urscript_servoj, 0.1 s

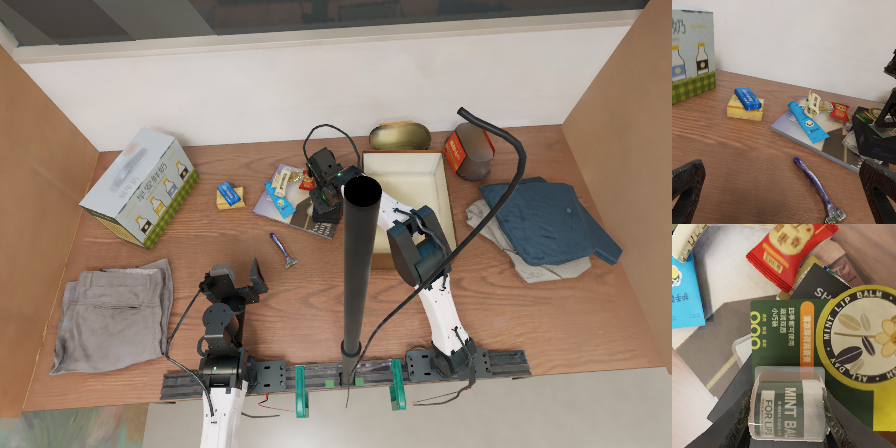R joints 33 129 105 -41 2 6, 461 27 97, 39 19 -90, 43 -90 0, 38. L joints -3 2 0 -7 -3 -12, 239 250 173, 99 1 -16, 4 -98 19, 94. Camera -104 18 1007, 47 -2 -88, -6 -100 -2
servoj([0.5687, 2.2432, 1.8341, -0.7137, 0.0350, 0.1004]) # right
rq_move(152) # right
servoj([-0.0520, 0.0324, 0.0043, -0.1300, -0.0476, -0.2046]) # left
rq_move(0) # left

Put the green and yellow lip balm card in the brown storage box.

servoj([0.5687, 2.2432, 1.8341, -0.7124, 0.0354, 0.1006]) # right
rq_move(166) # right
